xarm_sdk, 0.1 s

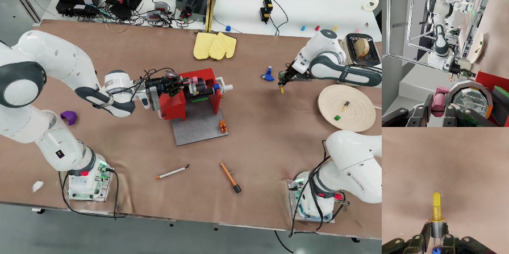R 548 -419 71, -2 23 -97, -25 94 23, 18. L 345 93 285, 30 -95 0, -26 -9 -96, 17. Camera -283 28 1110, 44 3 -90, 9 -100 1
right.set_servo_cartesian([547.6, -418.5, 71.3, 166.8, 2.0, -165.5])
right.set_gripper_position(180)
left.set_servo_cartesian([344.9, 92.7, 285.3, -89.8, -15.9, -162.4])
left.set_gripper_position(175)

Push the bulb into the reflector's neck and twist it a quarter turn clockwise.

right.set_servo_cartesian([537.2, -419.3, 88.6, 165.5, 1.3, -165.1])
right.set_gripper_position(0)
left.set_servo_cartesian([349.6, 92.5, 283.5, -90.4, -0.6, -161.3])
left.set_gripper_position(1)
